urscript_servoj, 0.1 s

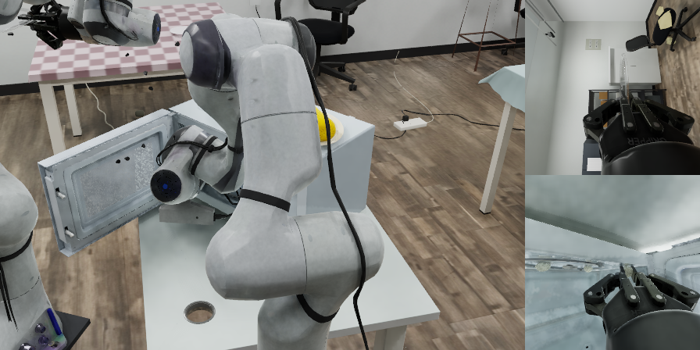R joints 30 35 11 -118 -135 138 151, 568 133 64, 86 16 -48, -18 98 0, 19. L joints -28 -5 25 -126 88 86 147, 497 525 478, -2 100 -1, 0 -1 -100, 9. Camera -612 -411 852, 82 25 -52, 30 -95 0
servoj([0.5189, 0.6034, 0.1992, -2.0514, -2.3644, 2.4150, 2.6359]) # right
rq_move(199) # right
servoj([-0.4876, -0.0794, 0.4368, -2.2004, 1.5441, 1.5030, 2.5592]) # left
rq_move(229) # left

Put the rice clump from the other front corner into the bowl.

servoj([0.5189, 0.5949, 0.1989, -2.0627, -2.3636, 2.4139, 2.6376]) # right
rq_move(254) # right
rq_move(255) # left
